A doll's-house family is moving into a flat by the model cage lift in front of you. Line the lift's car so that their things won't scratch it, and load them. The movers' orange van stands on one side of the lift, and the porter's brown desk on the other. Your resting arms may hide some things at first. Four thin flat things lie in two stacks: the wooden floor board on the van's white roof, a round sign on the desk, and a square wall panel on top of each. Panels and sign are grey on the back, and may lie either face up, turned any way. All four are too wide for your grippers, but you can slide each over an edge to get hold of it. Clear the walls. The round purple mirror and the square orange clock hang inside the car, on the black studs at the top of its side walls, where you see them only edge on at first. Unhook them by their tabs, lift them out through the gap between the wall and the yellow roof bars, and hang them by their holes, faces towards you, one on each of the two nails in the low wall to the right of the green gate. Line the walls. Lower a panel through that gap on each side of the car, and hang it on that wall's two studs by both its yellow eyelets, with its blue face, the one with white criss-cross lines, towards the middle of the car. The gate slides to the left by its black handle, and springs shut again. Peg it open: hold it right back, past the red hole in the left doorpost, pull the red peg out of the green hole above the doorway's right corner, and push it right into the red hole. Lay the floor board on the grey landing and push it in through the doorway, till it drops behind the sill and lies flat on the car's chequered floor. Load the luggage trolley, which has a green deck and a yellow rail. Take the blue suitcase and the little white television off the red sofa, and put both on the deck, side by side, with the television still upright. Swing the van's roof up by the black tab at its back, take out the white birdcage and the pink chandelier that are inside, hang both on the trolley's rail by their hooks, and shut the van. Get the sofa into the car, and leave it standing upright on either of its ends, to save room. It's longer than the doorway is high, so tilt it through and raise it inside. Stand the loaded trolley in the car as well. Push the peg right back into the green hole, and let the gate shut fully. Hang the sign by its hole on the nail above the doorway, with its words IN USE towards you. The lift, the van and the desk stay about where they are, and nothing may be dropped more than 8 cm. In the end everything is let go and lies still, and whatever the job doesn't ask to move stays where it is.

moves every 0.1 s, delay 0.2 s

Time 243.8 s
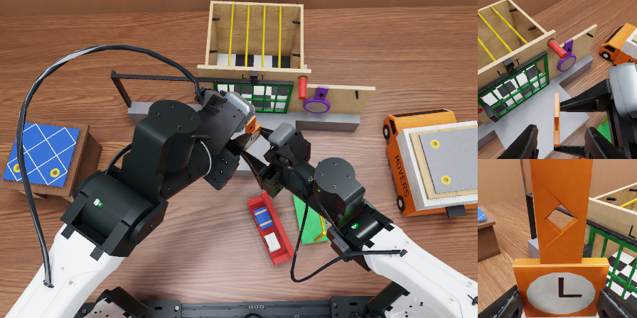C571 R502670319428519566568500574051 L500644312555557561574499433030

L497487498503500499500
L497487498503501499500
L497487498503501498500
L498487498503501498500
L498488498503501499500
L497488498503500499500
L497488498503500499500
L498488498503500499500
L497488498503500499500
L497488498503500499500
L497487498503500498500
L497487498503500499500
L498488498503500499500
L497488498503500499500
L497488499503500499500
L497488498503500498500
L498487498503500498500
L498488498503500499500
L498488498503501499500
R511503504499504500490 L483493500501499500491
R520505508499509500490 L469498501498497500491
R528508511498512499490 L460502501496496501495
R525513509496511499490 L472500498
R528520509495513498490 L474502497497500500500
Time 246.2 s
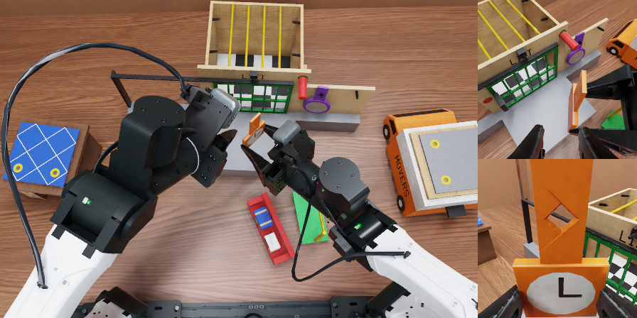C571 R504668320429517568569500572051 L495645313553559561577498436022

R532524509494514498490 L470506497495500501500
R538527511493517498490 L463509498494499501500
R531525508493514498490 L475503498
R531525508494514498490 L476503499498502501500
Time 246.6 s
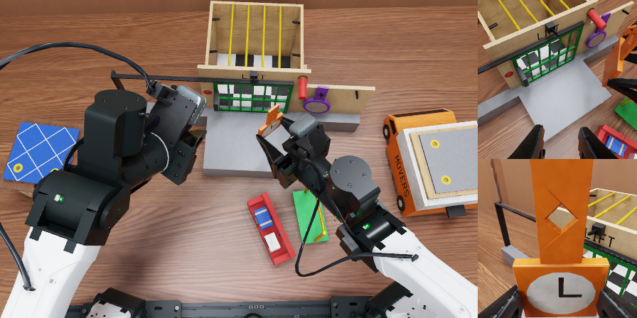C571 R511667324437517576577500564051 L482648314547564560581495442022

R534526508494515498490 L472506498496501501500
R538528509493517498490 L465509501495499502500
R530525506494514499490 L476504502497501501500
R531527506494514499490 L476503503498502501500
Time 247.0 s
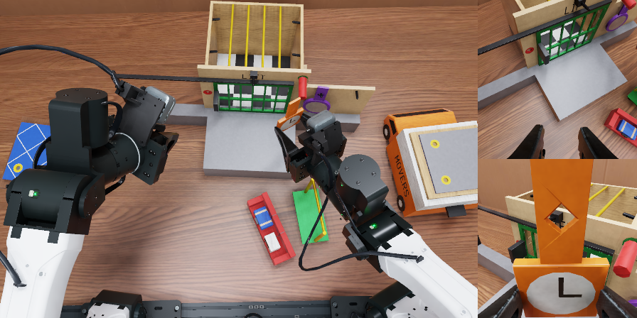C571 R522670328451519585587501550051 L469653314542571557585492448022

R534530506494515498490 L471503503497501501500
R538532507494517498490 L465505504496500502500
R530530504494514498490 L475502504498501501500
R530533504493514498490 L475502504499501501500
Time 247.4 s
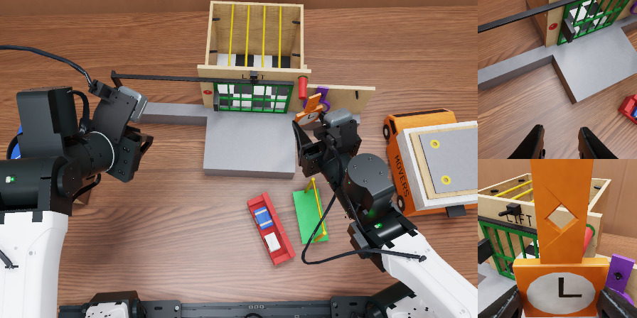C571 R530672332463521591593502538051 L458657315538576553588489453022

R533535505493515498490 L471503503498500501500
R538539506493517498490 L464506504496499502500
R531536502493514498490 L474504505497501502500
R530536501492514498490 L473504505498501502500
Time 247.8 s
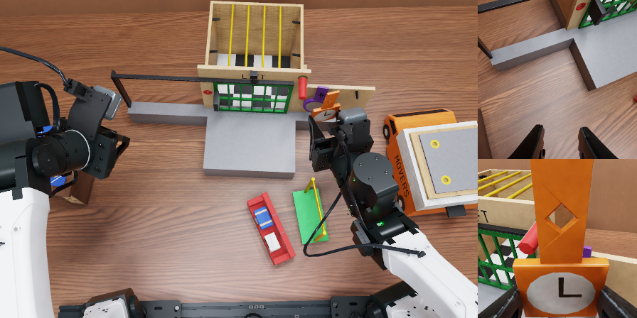C571 R539676335476521595597502524051 L447661315534580549590487458022

R532534502493515498490 L469504504497500502500
R537537503493517498490 L461507505496498502500
R530535499493514498490 L471505505497500502500
R524533498493511498490 L470506504497500503500
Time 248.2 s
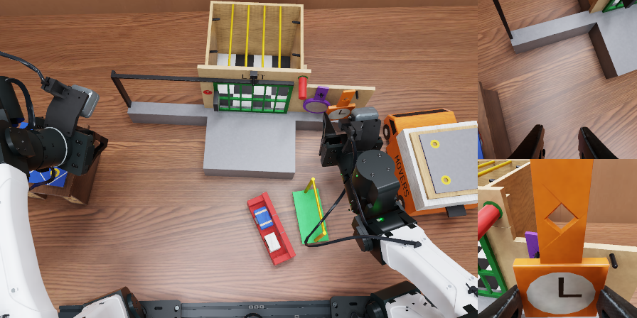C571 R547680338489523597599502511051 L436665316531584544592486462022

R519530498494509498490 L467507504496499503500
R519532499494508498490 L459510504495497504500
R515530497494506499490 L468508503496498503500
R512531496494505499490 L467507503495498504500
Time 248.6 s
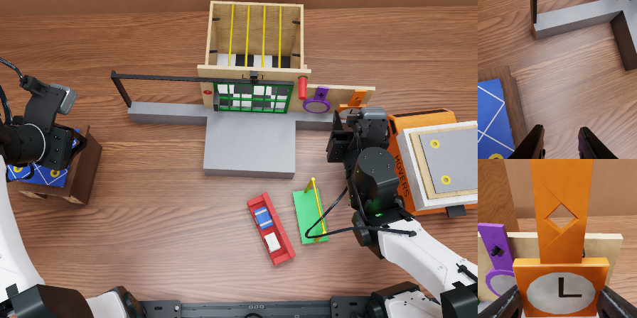C571 R553684340499524597600502501051 L426669318529587539593485467022

R509530497494503499490 L464507503495498504500
R508533498493503499490 L458511504494497504500
R507530496494502499490 L467510502495498503500
R506528496494502499490 L467509502495498503500
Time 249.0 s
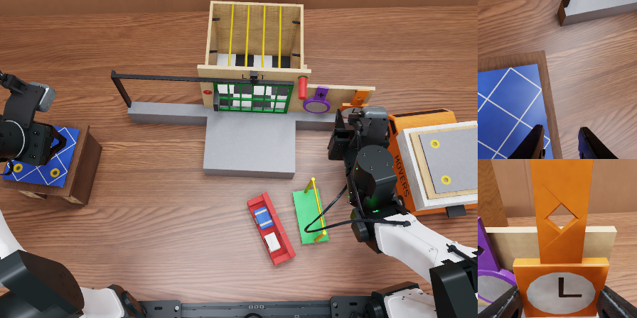C571 R555688342502525597600502498051 L415672319524591535595485472022

R506528497495502499490 L464509502494497503500
R506530498494502499490 L457512503493496504500
R505528496494501498490 L467511501494497503500
R505522495495501499490 L468510500494497503500
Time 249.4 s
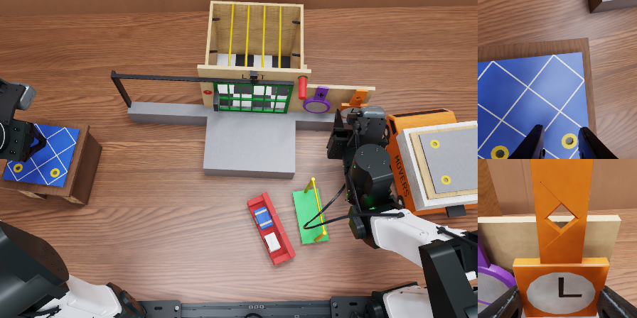C571 R556691343503525597600502497051 L403676320520593529596486477022

R505517494496501499490 L469507500495497503500
R504517493495501499490 L467508501495497503500
R504517493495501499490 L472509500495498502500
R504517493495501499490 L479507499496499501500
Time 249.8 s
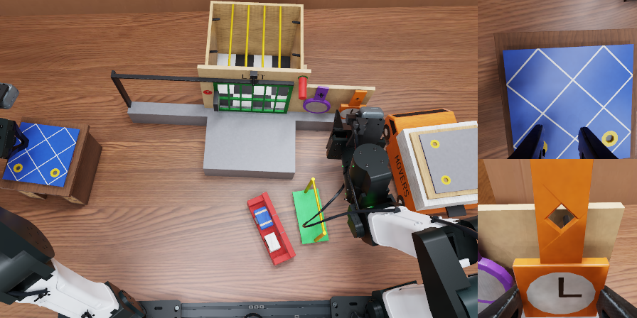C571 R556693344503526597600501496051 L393680321517596524598487482022

R504517493495501499490 L484507499
R504517493495501499490 L488508499498500501500
R504517493495501499490 L490509500
R504517493495501499490 L492507499
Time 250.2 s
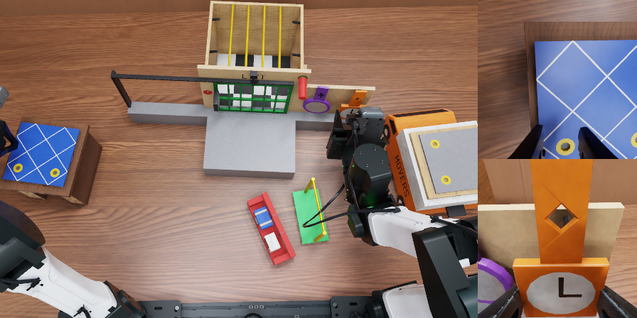C571 R556693344503526597600501496051 L388683321515597520598488485022

R504516493496501499490 L493508500
R503512495497501499490 L494509500
R502505497 L495512499
R502501498 L497515497
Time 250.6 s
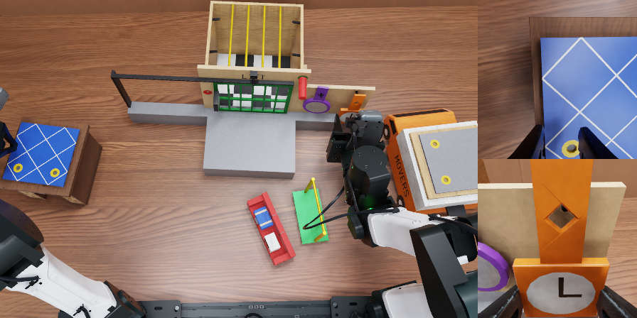C571 R556696343503528596600501496051 L387684321515597519598488485022

R502501498 L499514496
R502501498 L499510496
R502501498 L499508496
R502501498 L499508496
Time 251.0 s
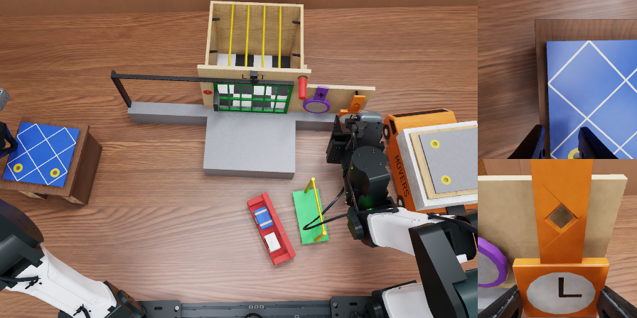C571 R556697343503529596600500496051 L386686322514597520598489485022

R502501498 L499508496
R501501499 L498507496
L498507497
L498507497
L498507497
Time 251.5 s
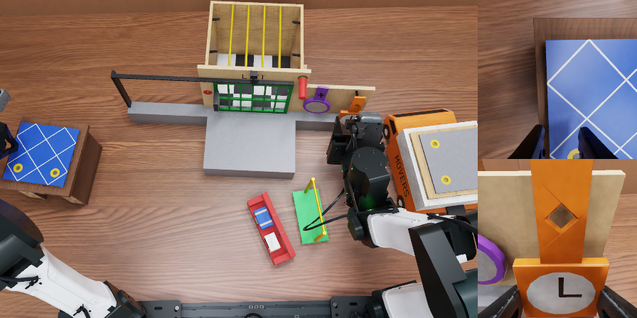C571 R557697342504530595600500496051 L386687322514597519598489485022

L498506497
L498507497
L498506497
L498507497
L498506497
L498506497
L498507497
L498506497
L498506497
L498507497
L498506497
L498506497
L498507497
L498506497
L498506497
L498506497
R501499502 L498507497
R501497504 L498507497
R500496506 L499506497
R500494509 L500506498
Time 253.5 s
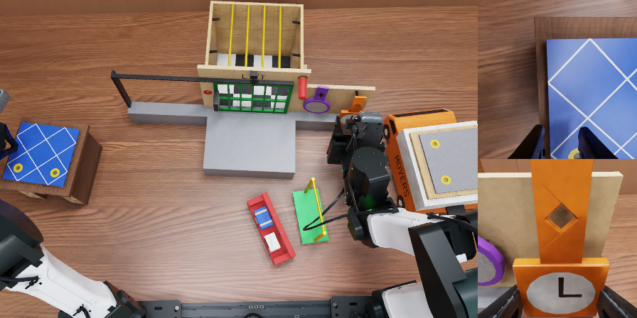C571 R557697342504529595600500495051 L386687321514597519598489485022

R499492509 L500506498
R499490509 L500506498
R498490509 L500506498
R498491509 L500506498
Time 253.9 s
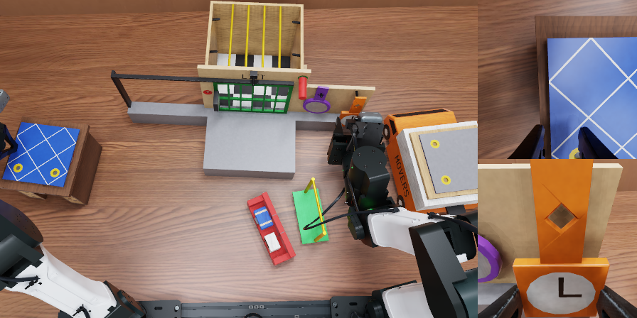C571 R558698342505531595600499495051 L386687321514597519598489485022

R498491509 L499505498
R498491508 L499504499
R498490508
R497490508
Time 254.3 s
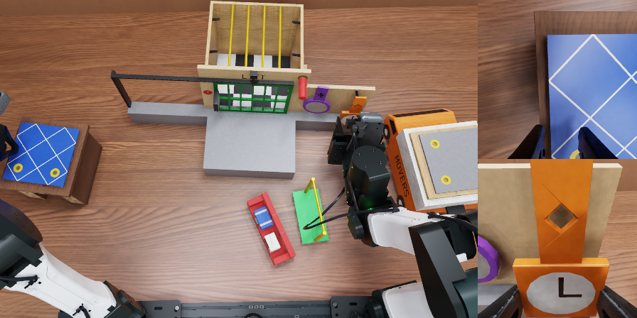C571 R558698342505531595600499495051 L385688321515597518598488485022

R498490508
R498490508
R497490508
R497490508
R497490508
R498490508
R497490508
R498492507
R498493506
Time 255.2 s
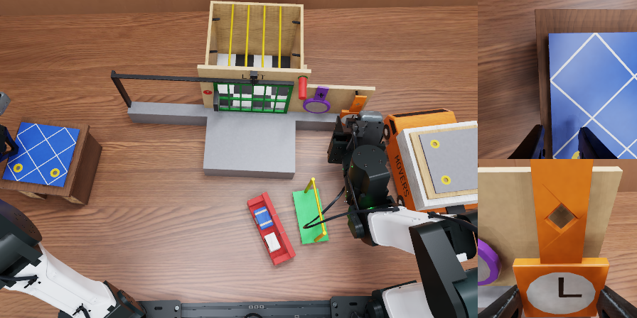C571 R558698343505531595600500495051 L385688321515597518598488485022

R498493506
R498493505
R498494505
R498494505
R498493505
R498494505
R498494505
R498494505
R498494505
R498494505
R499495504
R499497503
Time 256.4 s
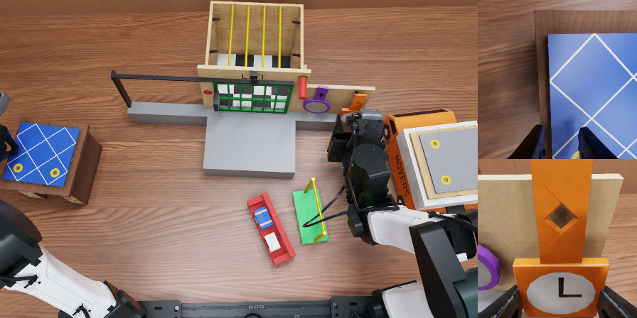C571 R557697343505530595600500495051 L385688321515597518598488485022

R499498501
hold
hold
R499498501
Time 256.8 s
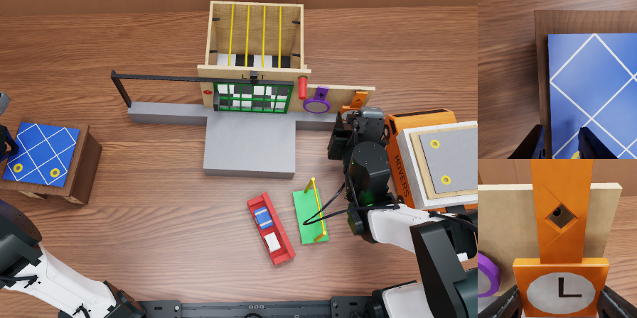C571 R558696344505530595600500494051 L385688321515597518598488485022

R499498501
R498497500
R497496499
R497496499
R497494500
R498494500
R498494500
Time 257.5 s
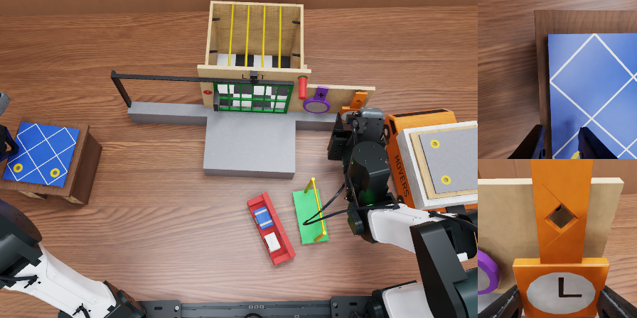C571 R558697344506531595600500494051 L385688321515597518598488485022

R498494500
R498494500
R498495500
R498496500
R498497500
R498498500
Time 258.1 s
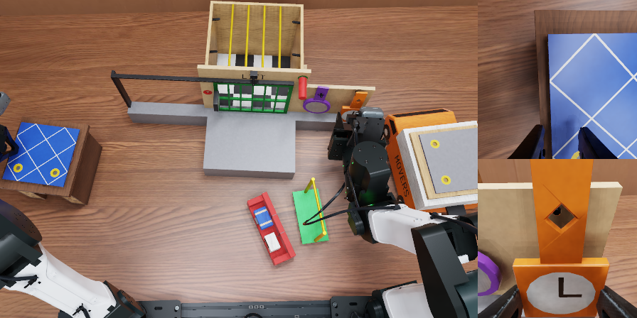C571 R558696344505530595600500494051 L385688321515597518598488485022

R498497500
R498497500
R498497500
R498498500
R498498500
R498499500
R498499500
R498499500
R498499500
R498499500
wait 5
R501499503
R501499506
R501500505
R502503503
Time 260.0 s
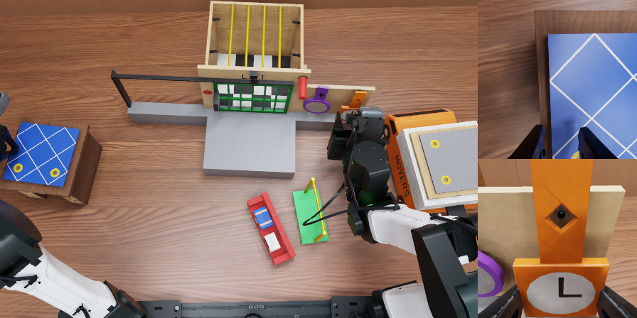C571 R557695345505529595600500495051 L385688321515597518598488485022

R502503503
R502503503
R502503503
R502503503
R501502502
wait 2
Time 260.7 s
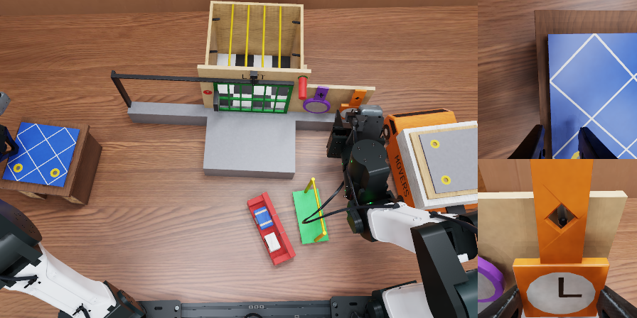C571 R557695345505529595600500495051 L385688321515597518598488485022

hold
R501501503
R501501506
R500501505
R500501502
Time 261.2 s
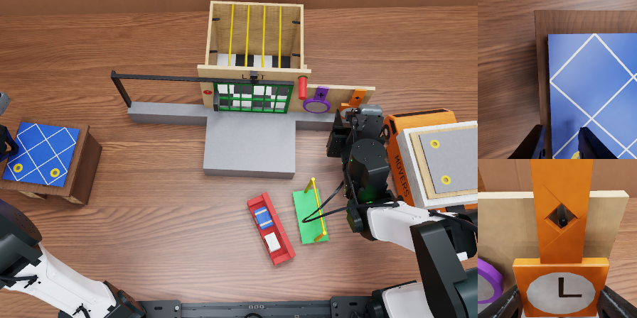C571 R557696346505529595600500494051 L385688321515597518598488485022

hold
hold
R499503501 L500504500502499500500
R499506502 L500508500504499499500
R499506501 L501509498505499499500
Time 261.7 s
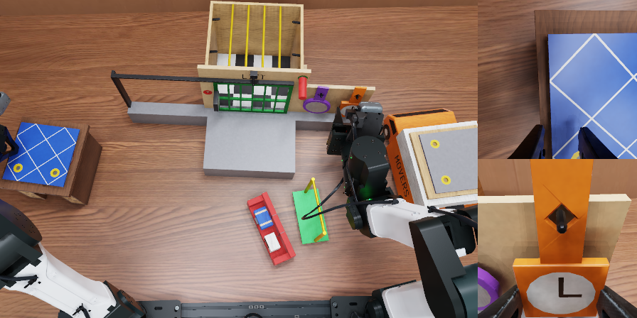C571 R557696347506529595600500494051 L385689321515597519598488485022

R500505500 L501505499507500499500
R500504499498499500514 L502505499504500500500
R500504499499499500509 L502504499
R501504498499499499505 L502504499
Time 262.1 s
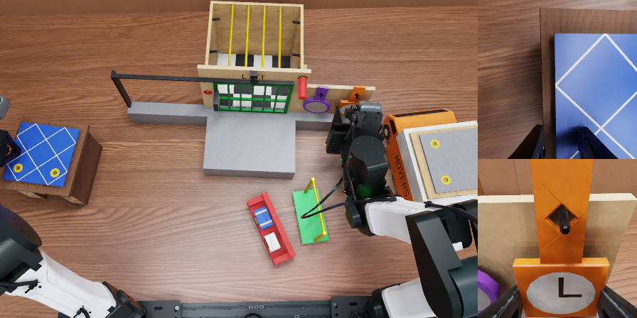C571 R557696348505528596600500494051 L385691321516596524598487486022

R502506497 L501505499
R503508496497500499500 L501504499
R503508496497500499500 L501505499
R502507496497501499500 L501504499
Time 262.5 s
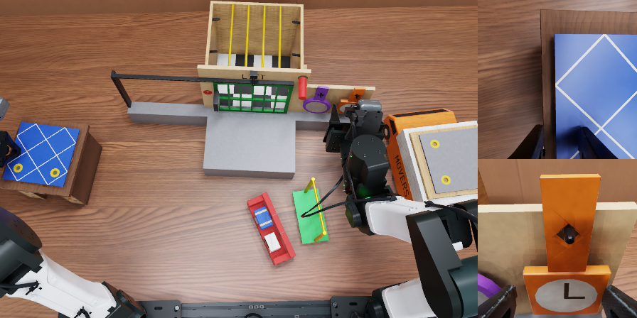C571 R556695348504527596600501496060 L385691321516595526598487486022

R502504487497501499500 L508505498
R501501478497501499500 L514505497
R502485474 L519505496
R502476472 L522505494497501499500
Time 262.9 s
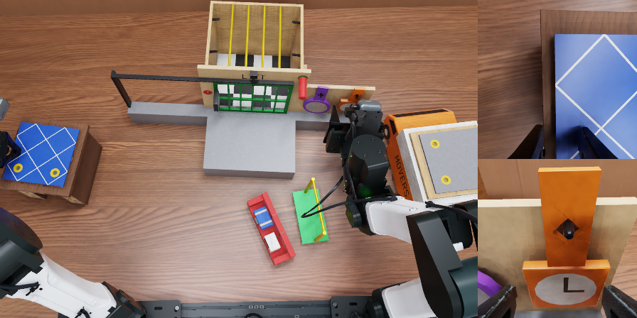C571 R556695348504528596600501496060 L385691321515595527598489486022

R502478478 L523505495496501498500
R497482473498496499500 L524505496496501498500
R491490466495491497500 L524505496496500498500
R490491469497490498500 L523505495496500498500
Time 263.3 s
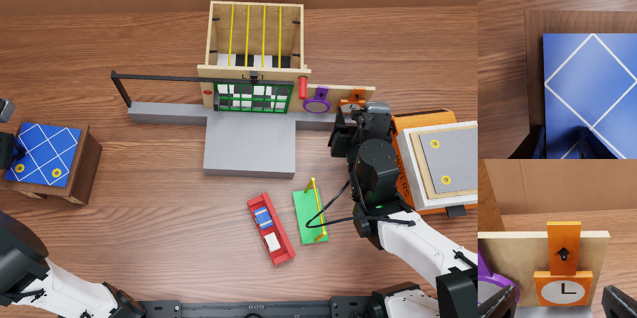C571 R556686342503529596600500497060 L388691320514595529598490485021

R484497466496486497500 L523505495496500498500
R481511460492482495500 L524505495496500499500
R482512463493483495500 L522505495496500499500
R479508463495481495500 L523505495496500499500
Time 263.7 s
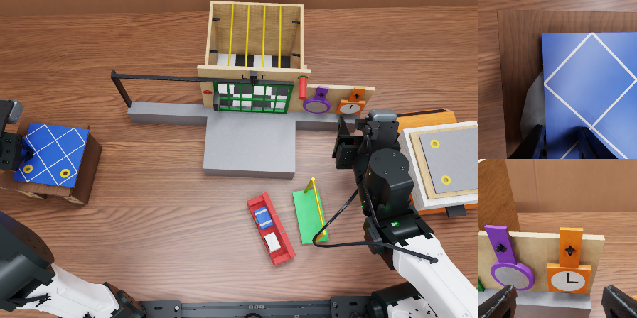C571 R554679333495531595600500505060 L392691320514595528598490485021

R477512459492479494500 L523505495496500499500
R480511464493482495500 L522505495496500498500
R479507465495481495500 L517505495496500499500
R477507462494479495500 L512505496496499499500
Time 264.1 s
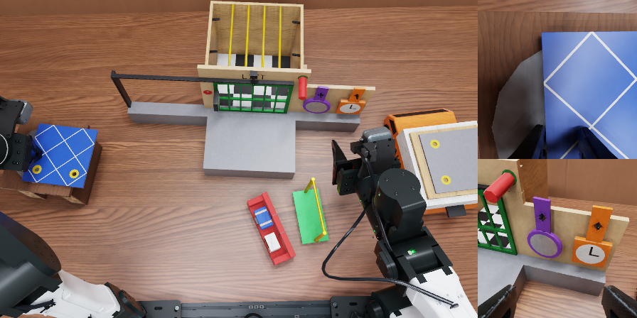C571 R549678321480537591597497522060 L397691320515595528598489485021

R480502467496482495500 L511505496496500499500
R478494468498481496500 L511505496496500499500
R477491465498479496500 L510505496497500499500
R481495469497482497500 L510505496497500499500
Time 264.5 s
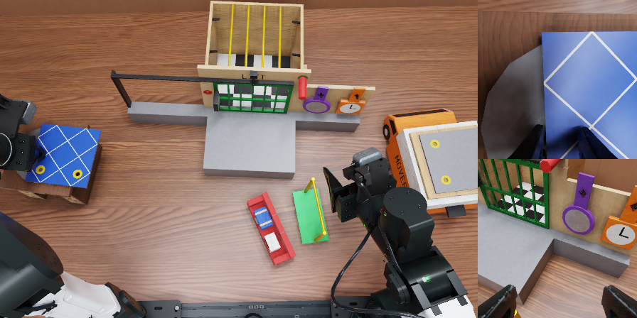C571 R544679310466543584592495539060 L398691320515595528598489485021

R480494467498481497500 L511505496496500499500
R479494463497480496500 L511505496496500499500
R481495468498482497500 L510505496496500499500
R481493468498482497500 L510505496496500499500
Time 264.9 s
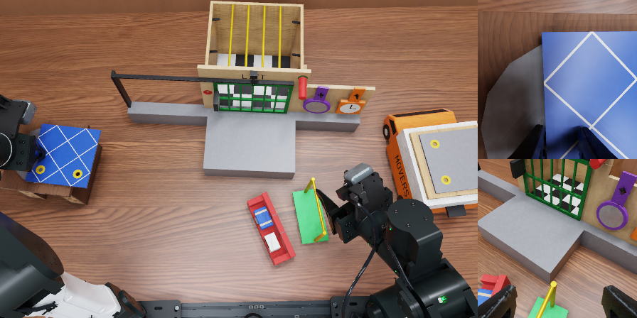C571 R539677300454549574583495556060 L398691320514595528598490485021

R481496463496481496500 L510505496496500499500
R484497467497483497500 L510505496496501499500
R485495467498483497500 L510505496496501499500
R484496464496482496500 L510505496496501499500
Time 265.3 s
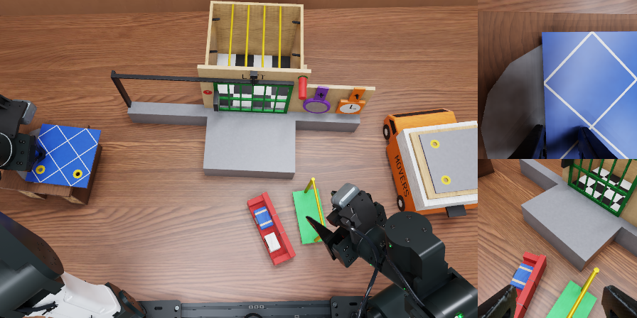C571 R533675290443553563572495569060 L398691320514595528598490486021

R486496468497484497500 L510505496497500499500
R487496470497486497500 L510505497497501499500
R489500471496487495500 L510505496496501499500
R490501473495489495500 L510505496496501499500
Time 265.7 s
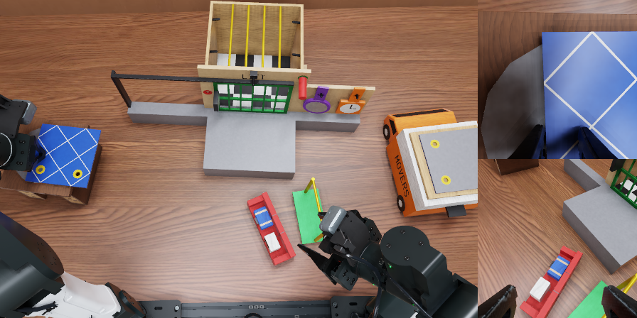C571 R527671277432556546554496584060 L398691320514595528598490486021

R495503485496495496500 L510505496496501499500
R497505488497497496500 L510505497497501499500
R498505488497497496500 L510505497497501499500
R498505488497496496500 L510505496496501499500
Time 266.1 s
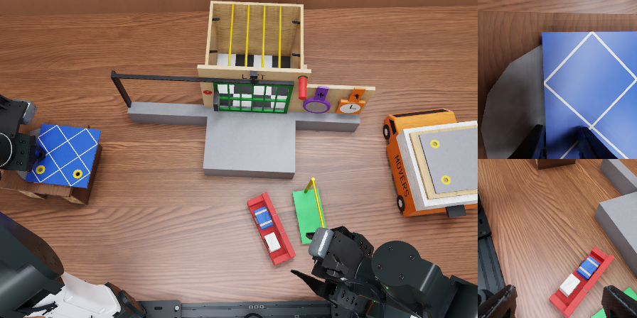C571 R523669268426559534540498592060 L398691320514595528598490486021

R499505491497498496500 L510505496496501499500
R499505492497498496500 L510505496496500499500
R499505492497498496500 L510505496497501499500
R499506493498498496500 L510505496496501499500
